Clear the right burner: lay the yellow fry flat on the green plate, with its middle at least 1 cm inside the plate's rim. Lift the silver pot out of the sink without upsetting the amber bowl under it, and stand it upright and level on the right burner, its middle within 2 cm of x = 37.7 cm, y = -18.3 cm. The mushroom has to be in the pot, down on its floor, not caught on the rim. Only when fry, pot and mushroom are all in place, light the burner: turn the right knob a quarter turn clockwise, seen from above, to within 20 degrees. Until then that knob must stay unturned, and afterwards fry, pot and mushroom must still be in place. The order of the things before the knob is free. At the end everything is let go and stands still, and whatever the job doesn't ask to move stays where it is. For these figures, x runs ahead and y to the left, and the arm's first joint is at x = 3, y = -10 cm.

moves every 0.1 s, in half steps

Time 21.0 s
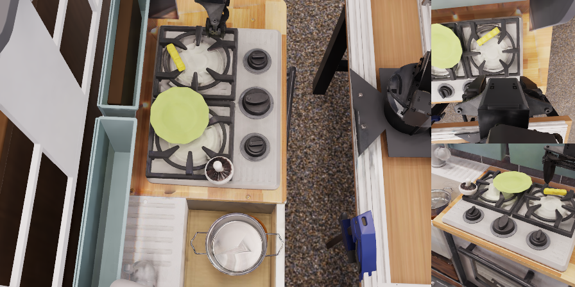C571 R499677357501600500487500401057

R486508493497526505493
R469514491495554509493
R462518487493562510490
R460522482490560511493
R457520483490560511490
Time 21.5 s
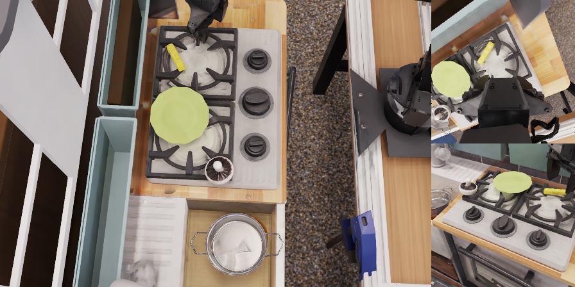C571 R494680354494600496443493418043

R457520483490560511493
R457520483488560510490
R458520481486560511493
R462536483489544508493
R468552488491528504500
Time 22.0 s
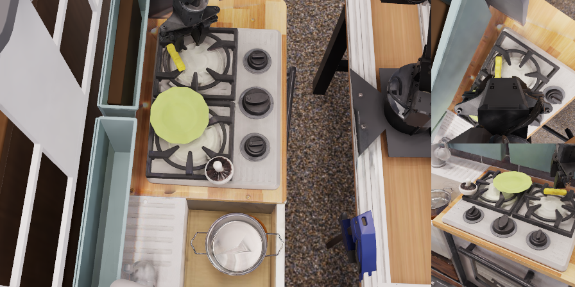C571 R485687351483598493413482455030

R479538492495514502500
R491516495
R493504496
R494502499
R494502499
R494500499
R494500499
R495502497
R495502497
R494502499
R494502499
R494502499
R494500499
R489516495
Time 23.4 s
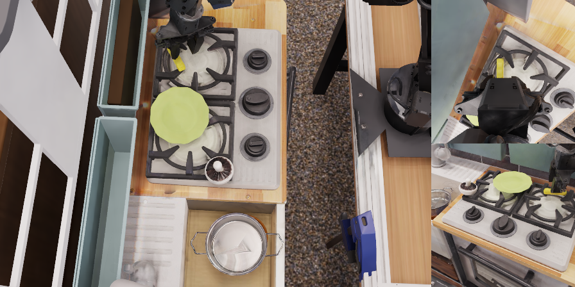C571 R484690350483598493411481458029

R482530491
R487536491
R488532492
R491516495498502499471
R493506496498502499471
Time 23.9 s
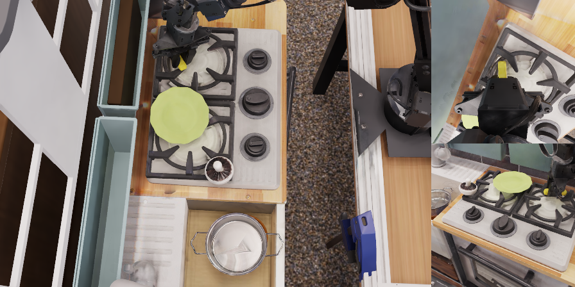C571 R482696349483598492411482458014

R494500499499502502485
R496502500497500501489
R494500499499500502489
R494502499500502500489
R499480502
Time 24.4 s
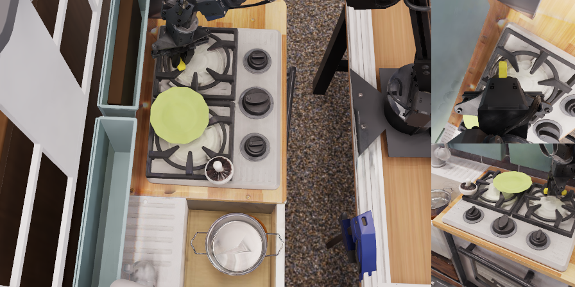C571 R482696349483598492411481459012

R505458503
R508446506
R504440509
R500462509
R497484505
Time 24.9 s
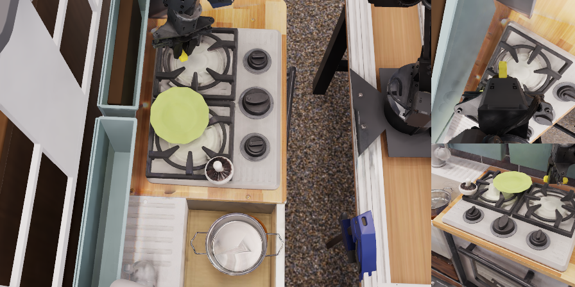C571 R483687348483598491411480459012

R497496505
R497496505
R497496505
R497496505
R499498506
R499498506
R497496505
R499496506
R497496505
R497496505
R499498506
R497496505
R498496477506476496490
R498498450513454493490
R497496431517438493490
R496496419518432491490
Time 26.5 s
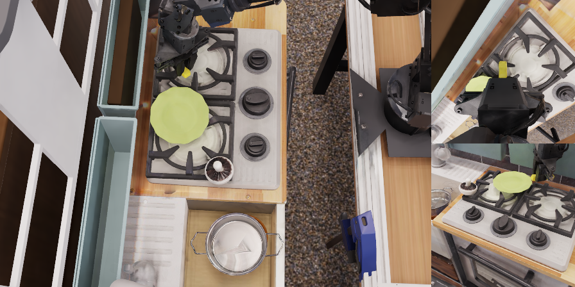C571 R484687339490599492425487435012

R496498419514430489490
R495500421514430489490
R496518437512446490490
R497538452509460491490
R497542479507476495490
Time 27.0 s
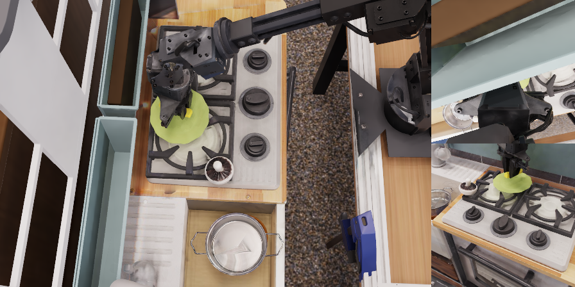C571 R484690323499600496460496408012

R497538496505490498490
R497522505504494500490
R497510505505496498490
R499506506505496498490
R499504506504496500490
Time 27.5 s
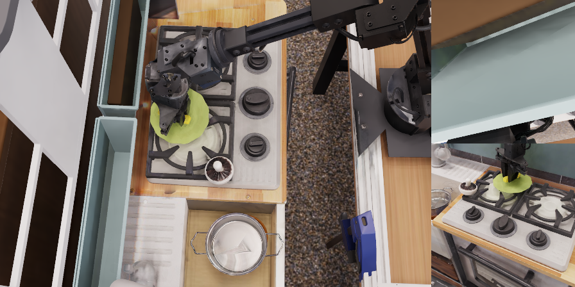C571 R483693322499600496462496408012

R499504506
R499504506504496500490
R499502506
R497502505504496500490
R499504506505496498490
R499502506504496500490
R499502506
R500502504
R499504506
R499504506504496500519
R500504504505496498519
R499504506504496500514
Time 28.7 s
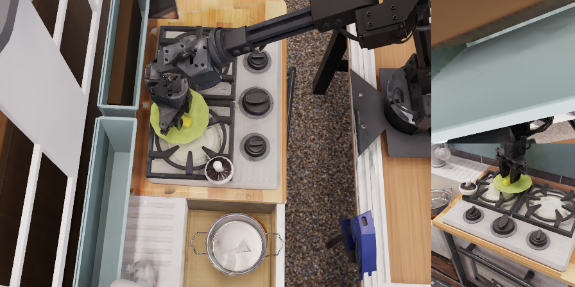C571 R483693322499600496462496407028

R499502506
R499502506
R499504506
R499504506
R499474506
R499442506
R507438481505492498500
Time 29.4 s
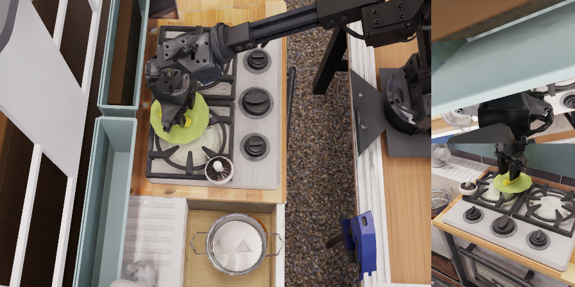C571 R485688322502600496463497407029

R507444459505490503500
R522470421505484498500
R532488393506480496500
R539498378506478496500
R542500376506476496500
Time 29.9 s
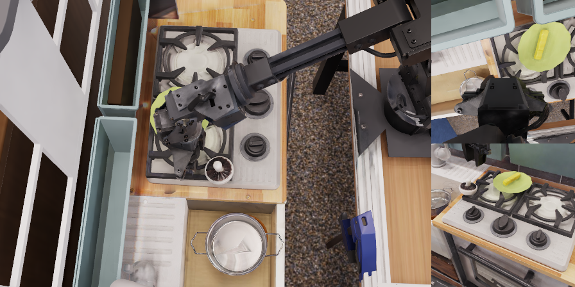C571 R491682299503600497473498404029

R543500378505476494500
R543502378505476494500
R540504377504478496500
R541504375503478495500
R536514397503480495500
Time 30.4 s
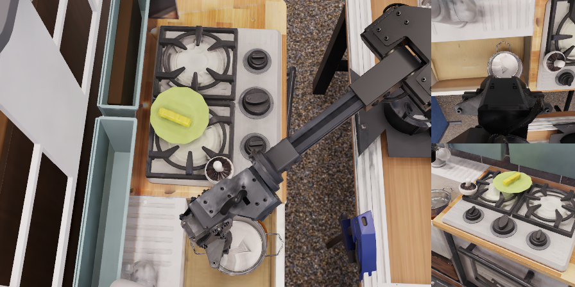C571 R501683271509600501491502400029

R529524416502484496500
R518564455501492498500
R507600486
R505604498
R509598505503502495500
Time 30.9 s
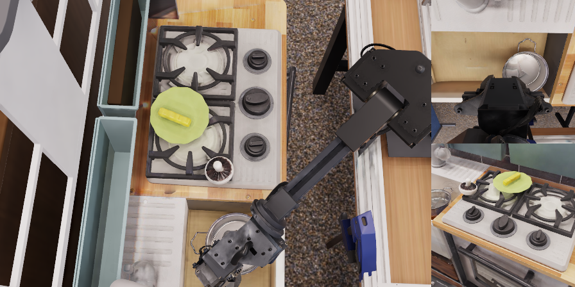C571 R503699262508600502496502400029

R506556505
R504522504
R500506500
hold
hold
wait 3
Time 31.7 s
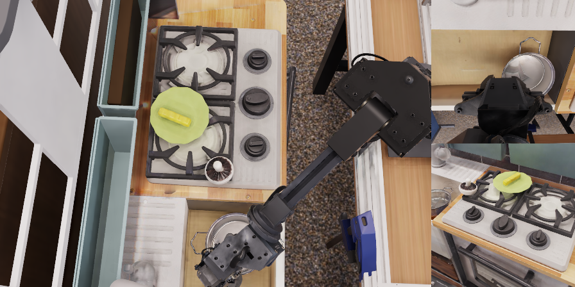C571 R504704263510600502496503400029

R504520500
R506538501
R509542505
R508540506
R505522503504500497471
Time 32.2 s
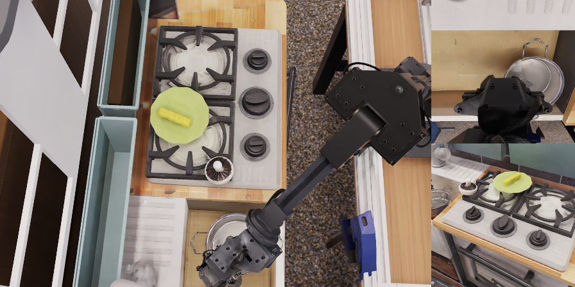C571 R505711263509600502495502400023

R505510503504500497471
R504504502501498498484
R502502501500498500492
R502502501500500500492
R504502502501500498492
R502480501
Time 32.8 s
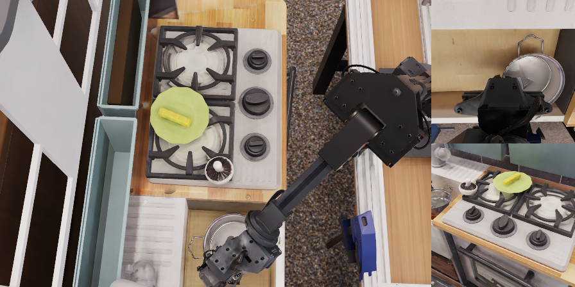C571 R505712263510599502494503400008

R500460500
R497436496498500504492
R496418496496500507492
R495400493496498512492
R491388491496500516492
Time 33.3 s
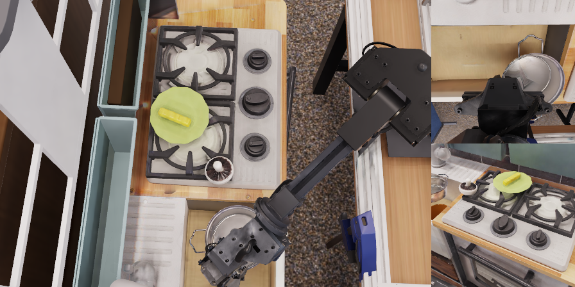C571 R506696263510600501494502400008

R489396490495498518493
R490412493496496516492
R494450499501498512493
R493478501503498508492
R494490504504498506493
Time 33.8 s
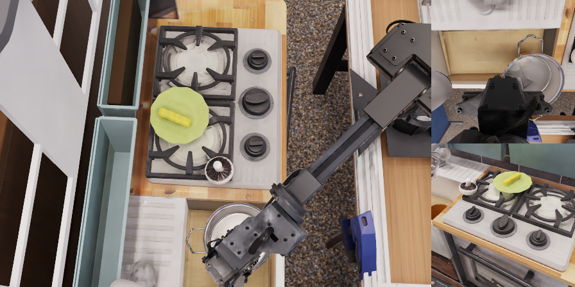C571 R505683261504600497494497400008

R494492504504498506493
R494492504504498506493
R494492504504498506492
R494492504504498506492
R494492504504498506493
R495492502504498506493
R494492504504498506493
R494492504504498506493
R496492504504498506493
R494492504504498506493
R489480535504496504493
R487466565504496504493
R483466601505488507493
R476478631506486505493
R474488641506486505493
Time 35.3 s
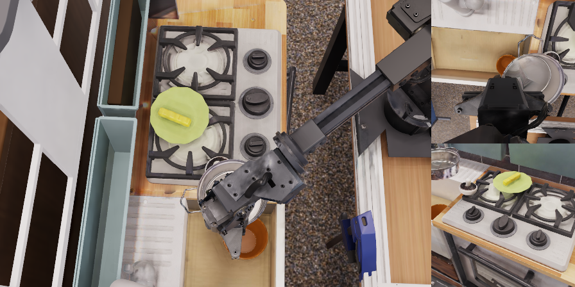C571 R504679279503600498505497400008

R472492640505484507493
R476492640508484506493
R476494640509484505493
R477494639509484505493
R481496640509484505493
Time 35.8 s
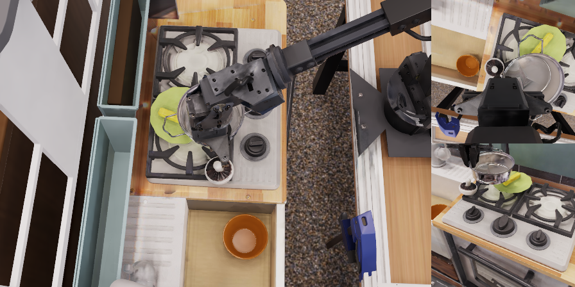C571 R498678309500600499523499403008

R482496643507484504493
R482496643507486504493
R484512633510488503493
R488530622510488503493
R493560580507494499493
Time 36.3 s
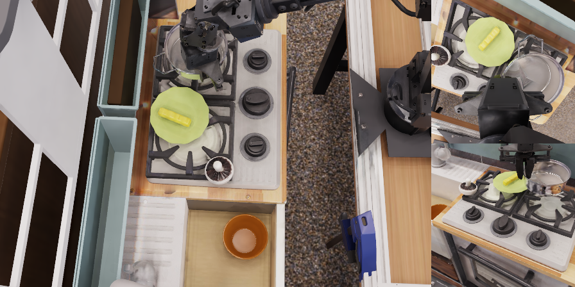C571 R494682337496600501536503407008

R500580540505500498493
R504568518506498496493
R509548509505496494493
R504522506505494498493
R503508508505494498493
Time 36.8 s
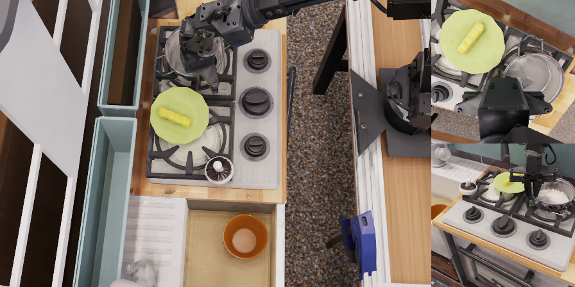C571 R493692340496600502535503406008

R504508509505496498493
R505508507505496498493
R505508507505496498493
R505508507506496496493
R505508507504494496493
R505508507504494497493
R505508507506496496493
R505508507506496496493
R506508505504494497493
R505508507504494497493
R505510507504496496493
R504508504504496497493
R506508505505496498519
R505508507506496496519
R506508505504496496514
R504504506504494497500
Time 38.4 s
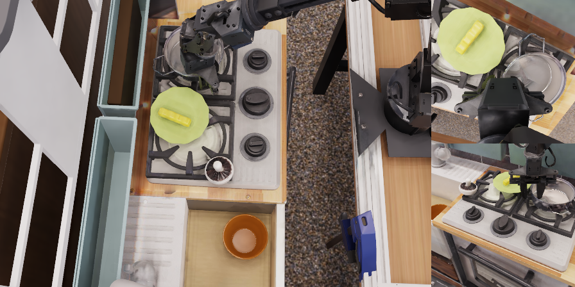C571 R493693340496600502535504406026

R505502507504496497500
R504502506504496497500
R504502504504496497500
R504474506505496498500
R502444505505496498500
R503438486504502500500
R497438467504508504500
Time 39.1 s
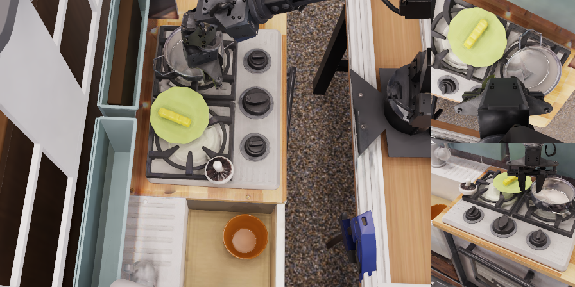C571 R495686338499600502532502405026

R504462426502518501500
R507480394499526502500
R508490377499526502506
R512490374498524499506
R515496382497522496505
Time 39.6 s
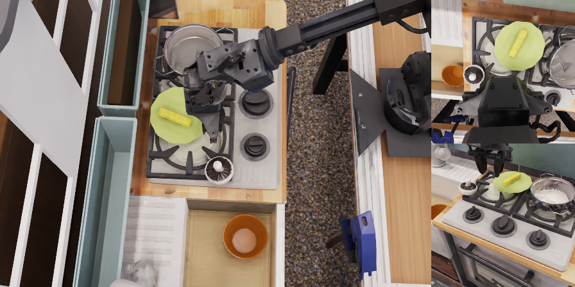C571 R497682314499600501503501400031

R513498390496522498500
R506518429498510499500
R504538462500500500500
R503530486
R504512497
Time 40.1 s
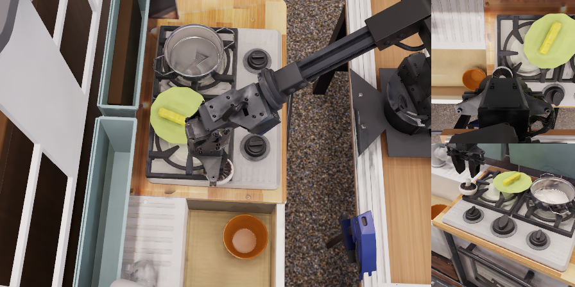C571 R498686302499600500496500400033

R503504499
R503504499
hold
R503504499
hold
R504504497
R504504497
R503504499
R503504499
R503504499
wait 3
R504516497
R504532497
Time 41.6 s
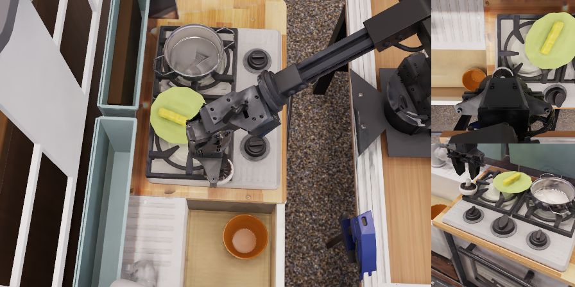C571 R498688301498600500495499400033

R504534497
R503530499
R502514501501500498467
R502506501501500498467
R500500500498500499481
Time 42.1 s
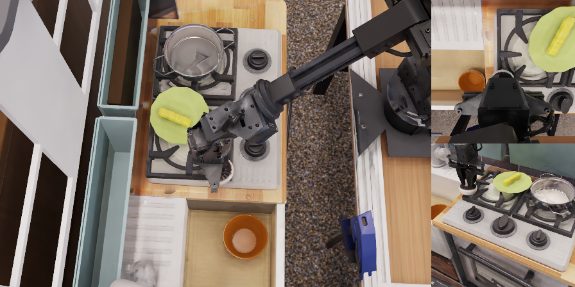C571 R498693301499600500496500400013

R500500500498500499488
R500500500500500500488
R502500501500500500488
R502478501
R500458500
R498446499
R495438497
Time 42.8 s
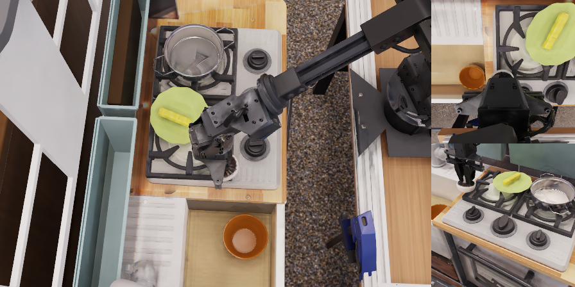C571 R500688302502600501495501400013

R492456498
R494478499
R496490500
R496490500
R496490500
R496490500
R496490500
R496490500
R496490500
R496490500
R496490498
R496490500
R496490500
R490472524
R487458547
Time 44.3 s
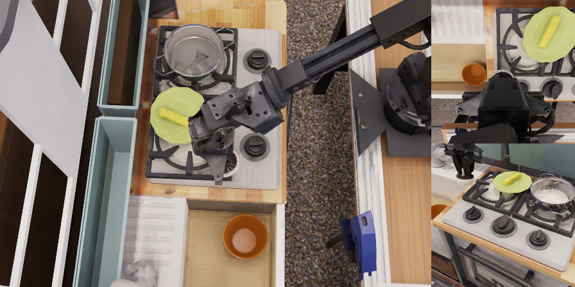C571 R499683303502600500496500400013

R476456584
R468464616
R467476631501506503490
R468486634501506503490
R472490636501506503490
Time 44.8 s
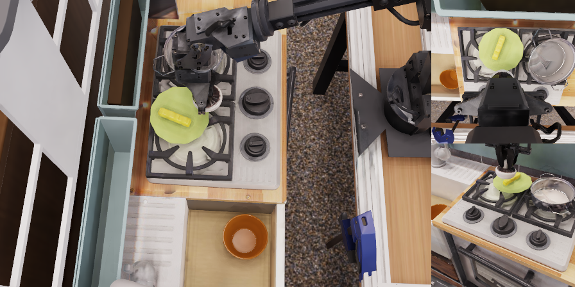C571 R493677328500600500498500400013

R474496637500506500490
R480508620
R484522604
R492548561
R496566530
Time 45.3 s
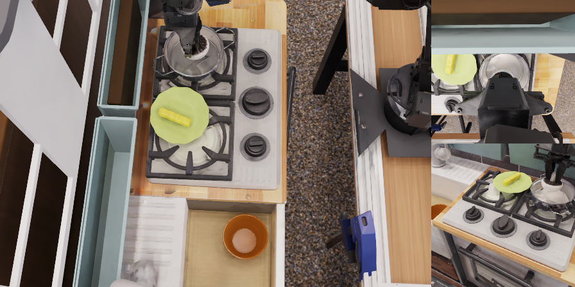C571 R488683350499600500494500400013

R499554511
R504540504
R501518503
R501504503
hold
R501502503
R503502504
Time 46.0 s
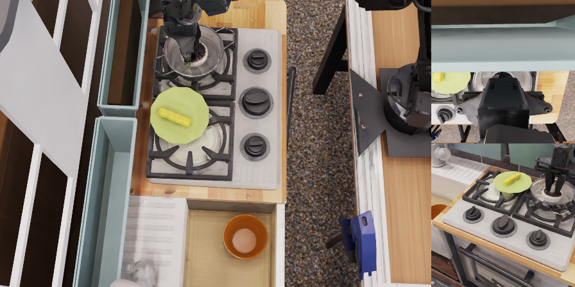C571 R488689351499600500494500400013

R503502504
hold
hold
R502502501500498500519
R502502501500500500519
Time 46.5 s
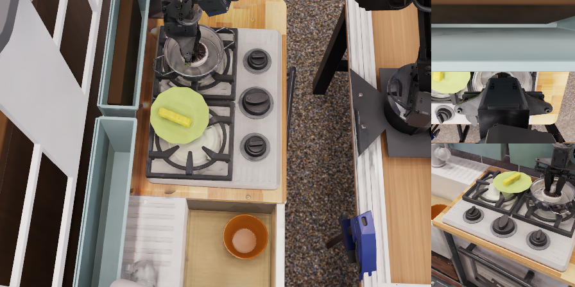C571 R488690351499600500495500400022

R502502501500500500514
hold
hold
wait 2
R500464500
R499434502
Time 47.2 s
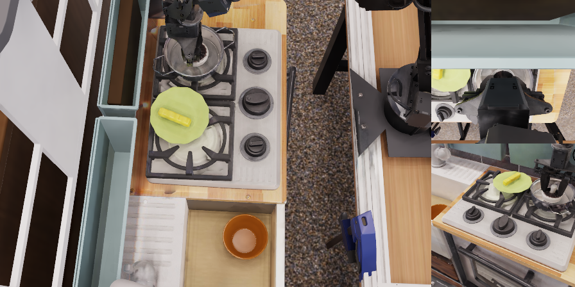C571 R489689350502600499495499400030

R530436502501496503500
R555446506502492505500
R597470508501490503495
R621488509501488503495
R599506507501492503495
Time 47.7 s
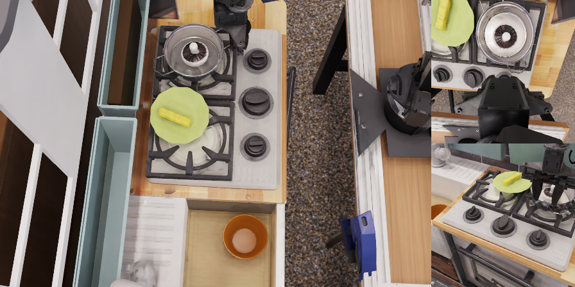C571 R509682351501600500506500400026

R568518507501496503500
R534548504
R512568504
R504542502
R507518499
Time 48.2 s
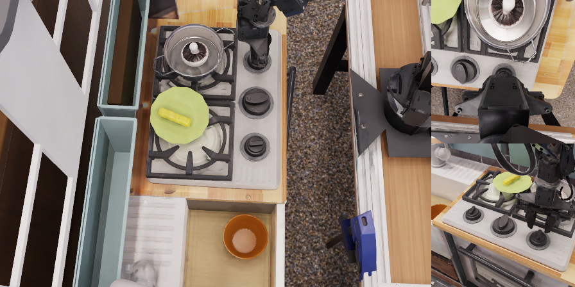C571 R515692351500600500508500400024

hold
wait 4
R501512503
R504526506
R504528504
R504526500
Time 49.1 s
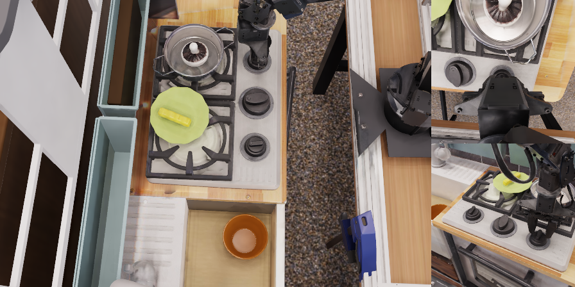C571 R515696352499600500508500400024

R503514499500500500476
R503506499500500500476
R502504496499500497489
R501502503501500498493
R501502503500500500493
R501502503501498498493
R499500502501524498493
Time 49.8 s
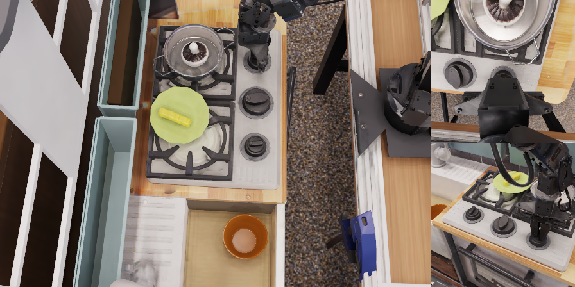C571 R515697352499600500504500400008

R499500502501550498493
R501500503501578498493
R501500503501596498493
R501502503501600498493
R500502500501598498493
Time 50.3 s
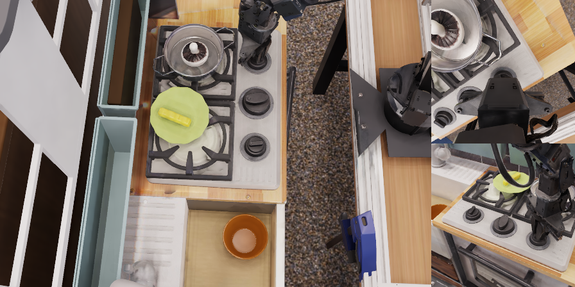C571 R515697352498600500431499428008

R502502501501600498493
R502502501501600498493
R503502499501580498493
R500500500501560498493
R500500500501532498493
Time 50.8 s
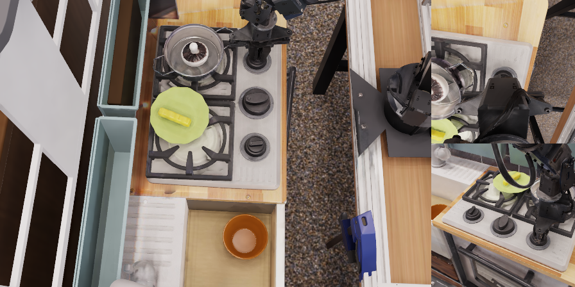C571 R515697353498600500400498494008

R502502501501506498493
hold
hold
R501492498501500498517
R501482498501500498517
R499464497500500500513
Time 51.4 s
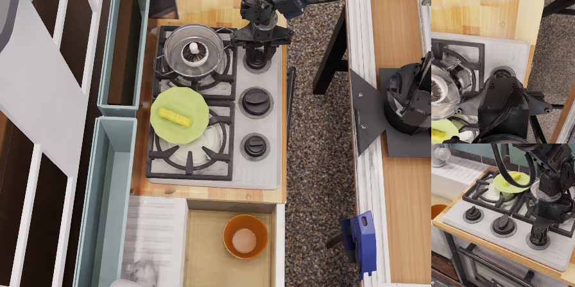C571 R516697352500600499400500496022

R496448500
R496428487504500502516
R494412472504500504516
R492418467504498504519
R490432470504498504512
